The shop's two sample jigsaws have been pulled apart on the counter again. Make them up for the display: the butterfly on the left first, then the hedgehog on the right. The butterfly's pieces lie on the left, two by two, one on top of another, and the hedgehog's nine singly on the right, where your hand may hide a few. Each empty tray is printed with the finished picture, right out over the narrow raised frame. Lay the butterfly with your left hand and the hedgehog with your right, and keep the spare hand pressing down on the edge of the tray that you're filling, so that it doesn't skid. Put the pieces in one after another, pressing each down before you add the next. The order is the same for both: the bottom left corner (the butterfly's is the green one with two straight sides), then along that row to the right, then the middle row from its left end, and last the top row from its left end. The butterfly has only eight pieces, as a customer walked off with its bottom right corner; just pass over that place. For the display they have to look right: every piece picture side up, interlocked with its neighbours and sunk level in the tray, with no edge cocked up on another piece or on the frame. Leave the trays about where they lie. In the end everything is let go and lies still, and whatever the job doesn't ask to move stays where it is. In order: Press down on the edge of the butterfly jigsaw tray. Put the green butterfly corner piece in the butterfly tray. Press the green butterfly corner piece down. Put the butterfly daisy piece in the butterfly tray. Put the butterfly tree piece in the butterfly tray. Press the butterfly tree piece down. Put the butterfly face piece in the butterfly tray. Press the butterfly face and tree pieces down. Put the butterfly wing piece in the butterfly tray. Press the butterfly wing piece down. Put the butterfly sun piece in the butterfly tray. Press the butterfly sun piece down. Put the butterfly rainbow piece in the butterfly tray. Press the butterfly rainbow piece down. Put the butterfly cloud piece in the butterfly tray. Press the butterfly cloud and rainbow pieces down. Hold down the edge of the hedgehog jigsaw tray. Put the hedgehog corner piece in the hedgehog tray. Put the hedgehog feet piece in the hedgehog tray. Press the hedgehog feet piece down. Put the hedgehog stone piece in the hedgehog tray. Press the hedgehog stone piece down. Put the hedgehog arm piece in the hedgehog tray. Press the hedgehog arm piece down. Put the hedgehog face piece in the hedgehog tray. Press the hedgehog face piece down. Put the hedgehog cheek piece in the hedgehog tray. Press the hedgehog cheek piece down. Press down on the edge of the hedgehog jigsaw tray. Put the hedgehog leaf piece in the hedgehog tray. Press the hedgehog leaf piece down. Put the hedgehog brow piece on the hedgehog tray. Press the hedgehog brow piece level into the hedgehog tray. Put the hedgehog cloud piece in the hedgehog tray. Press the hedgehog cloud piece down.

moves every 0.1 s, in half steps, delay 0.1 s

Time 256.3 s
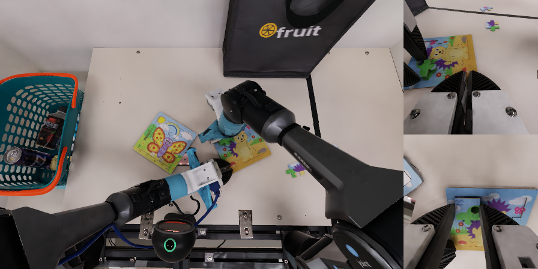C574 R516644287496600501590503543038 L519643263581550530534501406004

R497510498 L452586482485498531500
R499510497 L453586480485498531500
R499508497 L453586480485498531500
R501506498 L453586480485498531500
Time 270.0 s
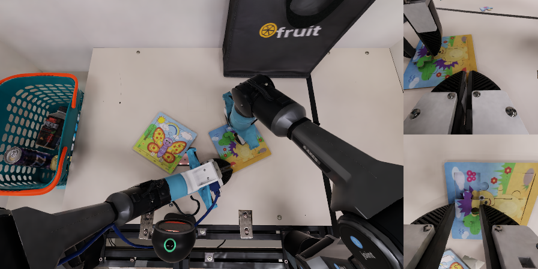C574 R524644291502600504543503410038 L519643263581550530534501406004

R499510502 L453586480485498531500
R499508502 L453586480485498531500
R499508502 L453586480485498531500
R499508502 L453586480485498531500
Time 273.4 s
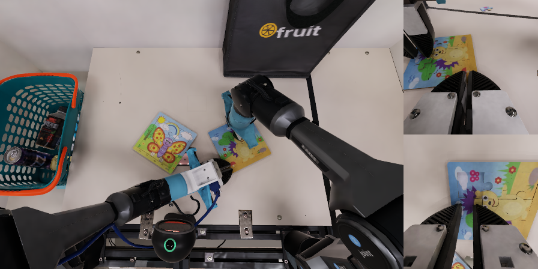C574 R523645293501600506543505410017 L519643263581550530534501406004

R510522480490500496500 L453586480485498531500
R510524480490500496500 L453586480485498531500
R508522479490500496500 L453586480485498531500
R508522479490502496500 L453586480485498531500
R507522481490502496500 L453586480485498531500
R506520483492502497500 L453586480485498531500
R506520483492500497500 L453586480485498531500
R506518483492500497500 L453586480485498531500
R510530476489502495500 L453586480485498531500
R513542468485502493500 L453586480485498531500
R515550460481502493500 L453586480485498531500
R518558457478502491500 L453586480485498531500
R517556458479502492500 L453586480485498531500
R517554458479502492500 L453586480485498531500
R517554458480502490500 L453586480485498531500
R517552458480502490500 L453586480485498531500
R518554460479502492500 L453586480485498531500
R518554460479502492500 L453586480485498531500
R518554460479502492500 L453586480485500531500
R517552458480502490500 L453586480485498531500
R517552458480502490500 L453586480485498531500
R518554460479502492500 L452586482485498531500
R509518482490502496500 L453586480485498531500
R500484504503500502500 L453586480485498531500
R499480502 L453586480485498531500
R501478494 L453586480485498531500
R501480494498500499536 L453586480485498531500
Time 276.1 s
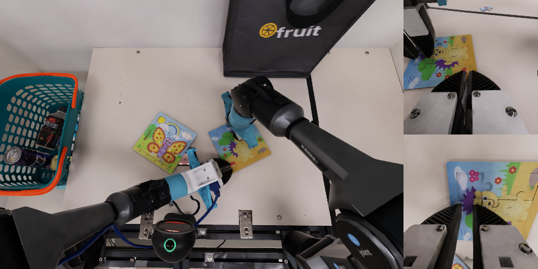C574 R523645292501600505544504410016 L519643263581550530534501406004

R500482496497500498536 L453586480485498531500
R498484499498500499523 L453586480485498531500
R495484504500500500505 L453586480485498531500
R496486507 L453586480485498531500
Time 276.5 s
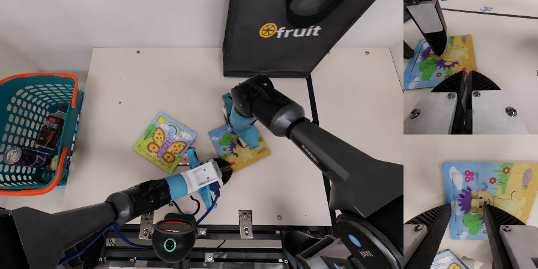C574 R524644291503600503544502410052 L519643263581550530534501406004

R494486506 L453586480485498531500
R494486506 L453586480485498531500
R494486506 L453586480485498531500
R497490505 L453586480485498531500
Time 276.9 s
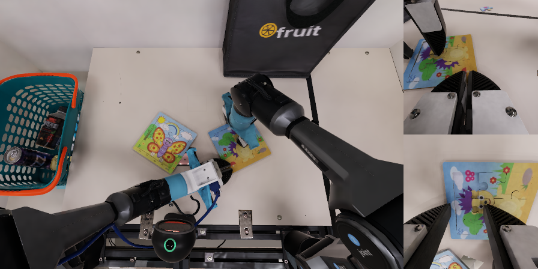C574 R524644291503600503544502410052 L519643263581550530534501406004

R498492503 L453586480485498531500
R499496502 L453586480485498531500
L453586480485498531500
L453586480485498531500
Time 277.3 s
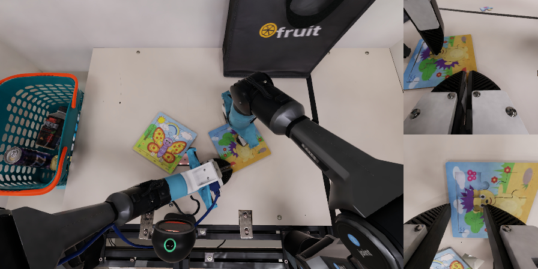C574 R523643292503600503544502410052 L519643263581550530534501406004

L453586480485498531500
L453586480485498531500
L453586480485498531500
R500498500500490500528 L453586480485498531500
R500498500500480500528 L453586480485498531500
R500496500500458500516 L453586480485498531500
R500498500499440502500 L453586480485498531500
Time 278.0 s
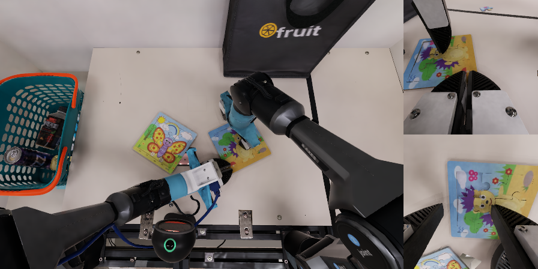C574 R523643292502600503550502414078 L519643263581550530534501406004

R500498500501418503500 L453586480485498531500
R500498500500404504500 L453586480485498531500
R503500502498394503500 L453586480485498531500
R505502503498390503500 L453586480485498531500
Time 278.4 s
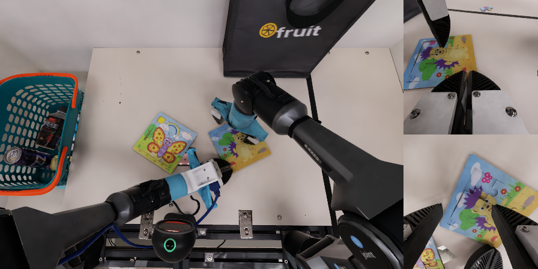C574 R523642291499600502584502445080 L519643263581550530534501406004

R503502502499390502500 L453586480485498531500
R503502502497392501500 L453586480485498531500
R503502502496404500500 L453586480485498531500
R503504502496414500500 L453586480485498531500
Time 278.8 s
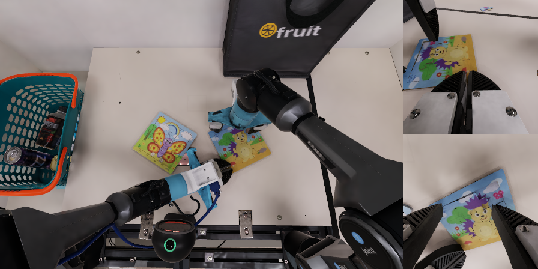C574 R523642291496600499600504505080 L519643263581550530534501406004

R504506500496438500500 L453586480485498531500
R504506500497456498500 L453586480485498531500
R503506502498476499500 L453586480485498531500
R505506503498488499500 L453586480485498531500
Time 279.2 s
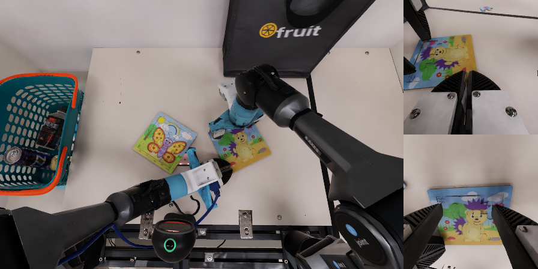C574 R523642291497600496592504539080 L519643263581550530534501406004

R505506503 L453586480485498531500
R503506502 L453586480485498531500
R505504503 L453586480485498531500
R505504503 L453586480485498531500
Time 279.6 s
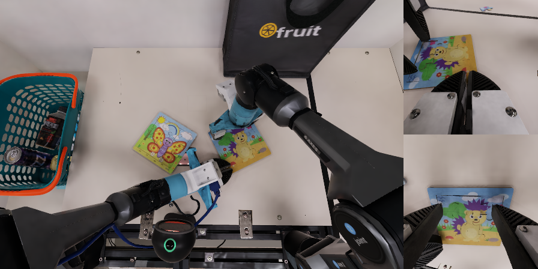C574 R523642291497600496591504542080 L519643263581550530534501406004

R504504500 L453586480485498531500
R503502502 L453586480485498531500
R502502501 L453586480485498531500
L453586480485498531500
L453586480485498531500
L453586480485498531500
R501502498503500502500 L453586480485498531500
R502504497508500503500 L453586480485498531500
R504506498510500504500 L453586480485498531500
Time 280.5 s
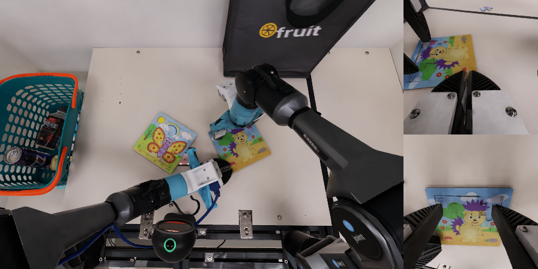C574 R524643291498600495591504542080 L519643263581550530534501406004

R503506499513500506500 L453586480485498531500
R501506503511500505500 L453586480485498531500
R500508504508500505500 L453586480485498531500
R497508505507500504500 L453586480485498531500
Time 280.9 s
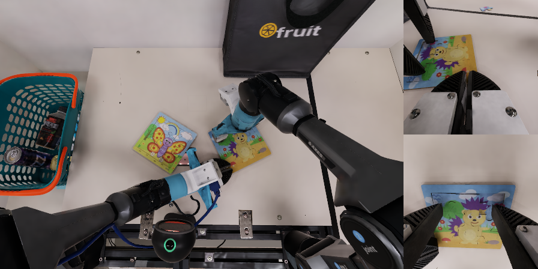C574 R525645290496600498590504542080 L519643263581550530534501406004

R497508505505500503500 L453586480485498531500
R498504503 L453586480485498531500
R496500502 L453586480485498531500
L453586480485498531500
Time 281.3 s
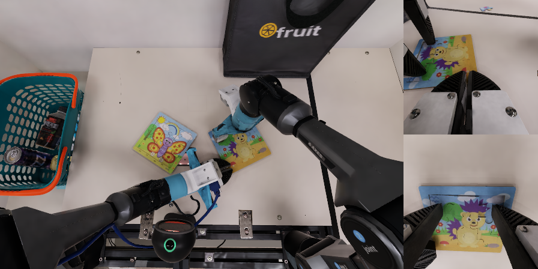C574 R525646290496600499590504543080 L519643263581550530534501406004

L453586480485498531500
L453586480485498531500
L453586480485498531500
L453586480485498531500
L453586480485498531500
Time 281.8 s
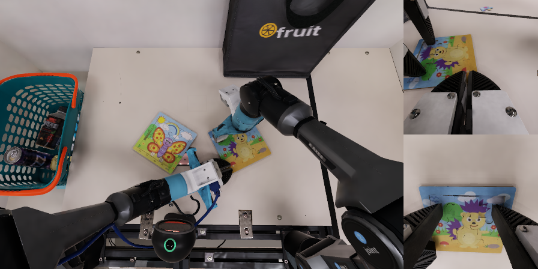C574 R525646290495600500590504543080 L519643263581550530534501406004

L453586480485498531500
L453586480485498531500
R500500500500500500482 L453586480485498531500
R500500500500500500482 L453586480485498531500
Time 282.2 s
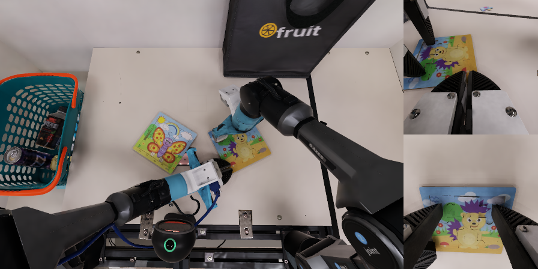C574 R525646290495600501590504543076 L519643263581550530534501406004

R500500500500500500490 L453586480485498531500
L453586480485498531500
L453586480485498531500
L453586480485498531500
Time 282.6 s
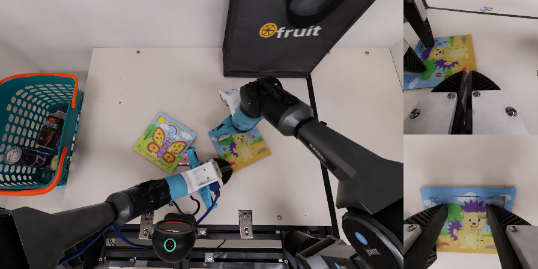C574 R525646290495600501590505542062 L519643263581550530534501406004

L453586480485498531500
R501492498 L453586480485498531500
R501484498 L453586480485498531500
R504474500504498500500 L453586480485498531500
R507466504511498502500 L453586480485498531500
R508472505512496503500 L453586480485498531500
R512484503512496503500 L453586480485498531500
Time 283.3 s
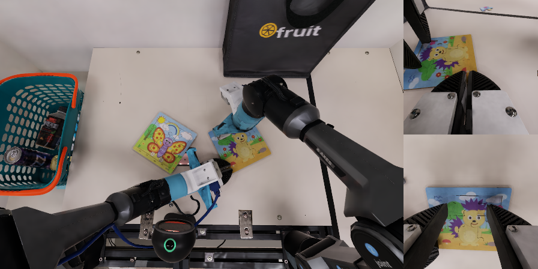C574 R524642291493600504590505543062 L519643263581550530534501406004

R508500505510496504500 L453586480485498531500
R502510504506498501500 L453586480485498531500
R498512503 L453586480485498531500
R496512502 L453586480485498531500
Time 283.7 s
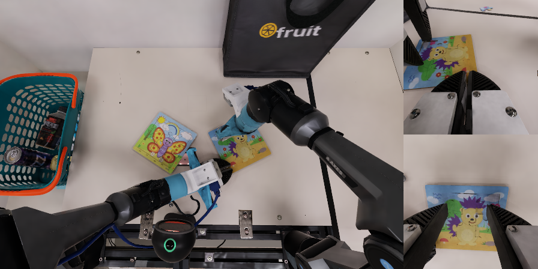C574 R525642291491599508589504544062 L519643263581550530534501406004

R496510502 L453586480485498531500
R497508501 L453586480485498531500
R497506501 L453586480485498531500
R497506501 L453586480485498531500
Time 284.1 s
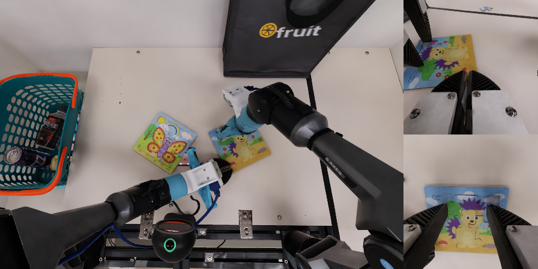C574 R525643291491599509590504544062 L519643263581550530534501406004

R498506499 L453586480485498531500
R498504499 L453586480485498531500
R500504500 L453586480485498531500
L453586480485498531500
L453586480485498531500
L453586480485498531500
L453586480485498531500
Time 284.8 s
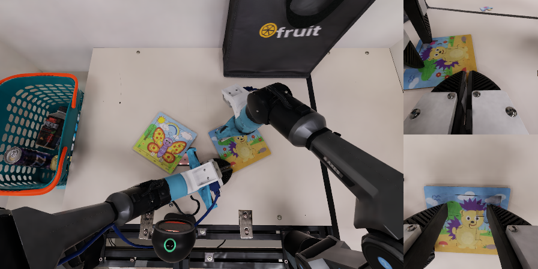C574 R525643291491599509589504545062 L519643263581550530534501406004

L453586480485498531500
R496500500500500500460 L453586480485498531500
R491500499500500500460 L453586480485498531500
R491500499500500500469 L453586480485498531500
R494498501500500500487 L453586480485498531500
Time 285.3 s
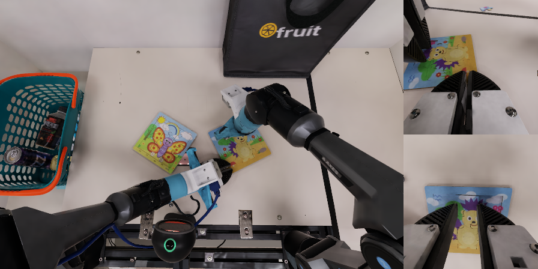C574 R524644291491599509589504545025 L519643263581550530534501406004

R498500503 L453586480485498531500
R500502504 L453586480485498531500
R500506504 L453586480485498531500
R500508504 L453586480485498531500
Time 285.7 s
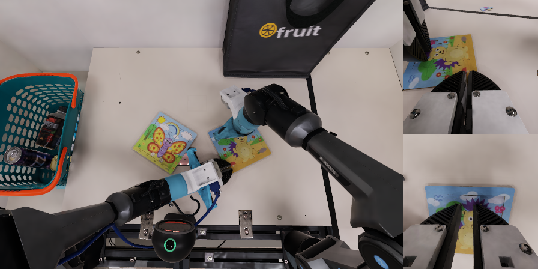C574 R524644290492599508589504545017 L519643263581550530534501406004

R504516493497500498500 L453586480485498531500
R511524483492498495500 L453586480485498531500
R510520485493498496500 L453586480485498531500
R508516486495500497500 L453586480485498531500
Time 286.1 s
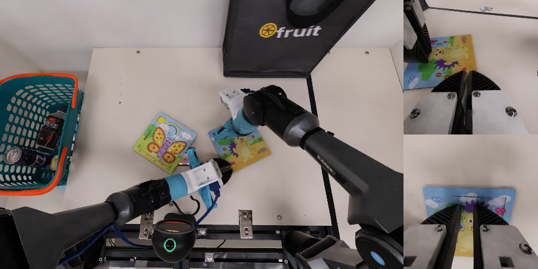C574 R524646291492599508589504545017 L519643263581550530534501406004

R508514486495500497500 L453586480485498531500
R508514486495500497500 L453586480485498531500
R508516486495500497500 L453586480485498531500
R508516486495500497500 L453586480485498531500
R508514486495500497500 L453586480485498531500
R508514486493500496500 L453586480485498531500
R508516486492500497500 L453586480485498531500
R508514486494500499500 L453586480485498531500
R506510490497498498500 L453586480485498531500
R503506495 L453586480485498531500
R504504498498496499500 L453586480485498531500
R503504502 L453586480485498531500
R501502503500494500500 L453586480485498531500
R501500503 L453586480485498531500
L453586480485498531500
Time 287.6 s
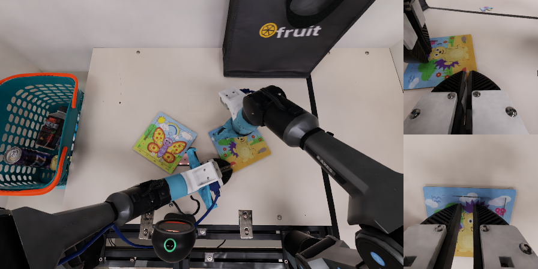C574 R524646291492599509589503546017 L519643263581550530534501406004

R500500504 L453586480485498531500
R500500504 L453586480485498531500
R500498504 L453586480485498531500
R500498504501498503500 L453586480485498531500
R500498504 L453586480485498531500
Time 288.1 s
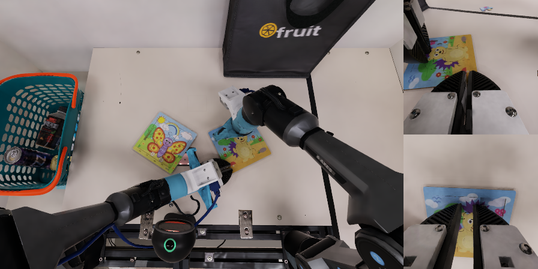C574 R524646291492599509588503547017 L519643263581550530534501406004

R500496504 L453586480485498531500
R501494506 L453586480485498531500
R501492506 L453586480485498531500
R502488504 L453586480485498531500
R501488506 L453586480485498531500
R502490504 L453586480485498531500
R502490504 L453586480485498531500
R501490503 L453586480485498531500
R501490503 L453586480485498531500
R501490503 L453586480485498531500
R500492500 L453586480485498531500
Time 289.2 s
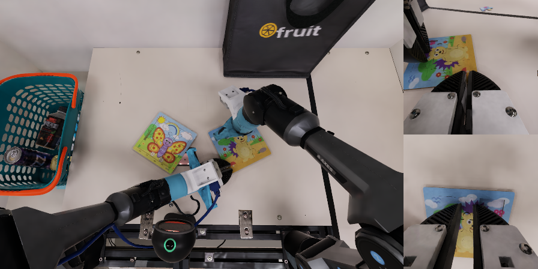C574 R524645291491599509588503548017 L519643263581550530534501406004

R500494500 L453586480485498531500
R500494500 L453586480485498531500
R500496500 L453586480485498531500
L453586480485498531500
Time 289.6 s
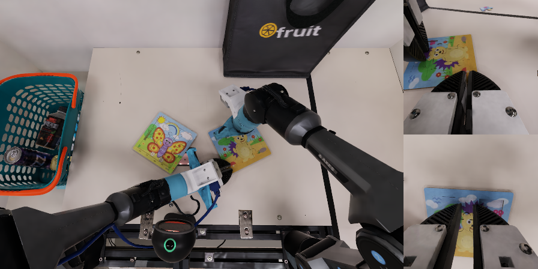C574 R524645292491599509588504547017 L519643263581550530534501406004

L453586480485498531500
L453586480485498531500
L453586480485498531500
R501488498 L453586480485498531500
R501476498 L453586480485498531500
R511474497500500500536 L453586480485498531500
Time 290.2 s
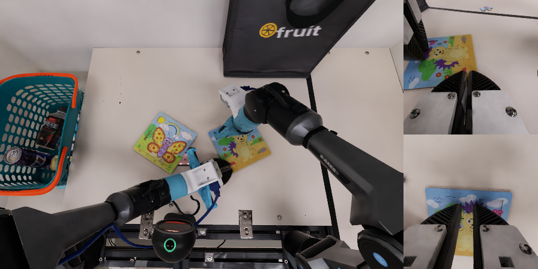C574 R524643292491599509588504547017 L519643263581550530534501406004

R521476497501500498536 L453586480485498531500
R547482492499498497522 L453586480485498531500
R568488486498498496505 L453586480485498531500
R598494476495496497500 L453586480485498531500
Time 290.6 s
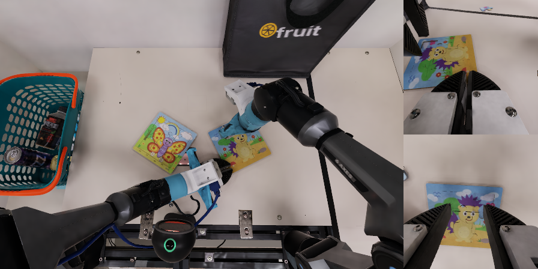C574 R528639292491599510588503548052 L519643263581550530534501406004

R614500468493496496500 L453586480485498531500
R628502465493494496500 L453586480485498531500
R637504463493494496500 L453586480485498531500
R642506461493494496500 L453586480485498531500
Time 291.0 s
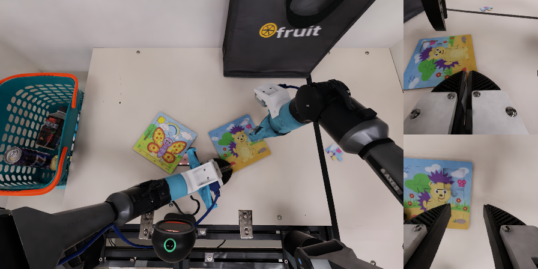C574 R548637288492599508587503549052 L519643263581550530534501406004

R648508460493494496500 L453586480485498531500
R645512461493492496500 L453586480485498531500
R643514460493492496500 L453586480485498531500
R632518462494492499500 L453586480485498531500
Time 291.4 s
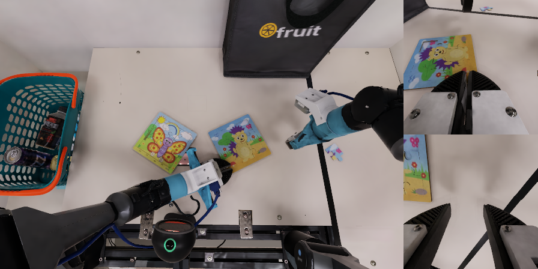C574 R570637284494600506587502550052 L519643263581550530534501406004

R624520464494492499500 L453586480485498531500
R606526470492492497500 L453586480485498531500
R592526477494494499500 L453586480485498531500
R564526484494494499500 L453586480485498531500
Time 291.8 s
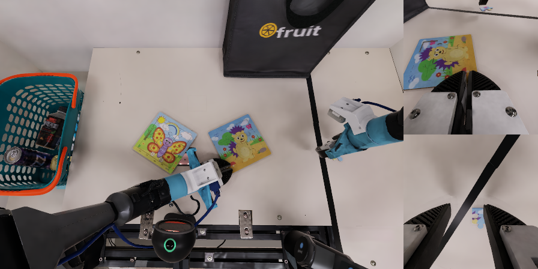C574 R593639278495600504585502552052 L519643263581550530534501406004

R547526489496496500500 L453586480485498531500
R528524494 L453586480485498531500
R517522499 L453586480485498531500
R511516502 L453586480485498531500
